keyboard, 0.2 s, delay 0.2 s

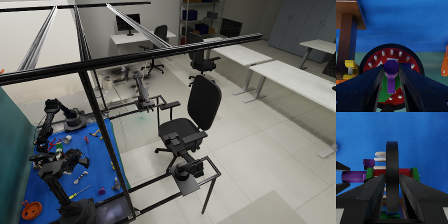R -817 1029 632, 15 86 -48, -95 -1 -32, 14. L -750 1074 649, -67 70 -22, 32 1 -95, 15. Camera 1182, 0 63 77, 100 0 0

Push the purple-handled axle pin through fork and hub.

R> z18 L> x15
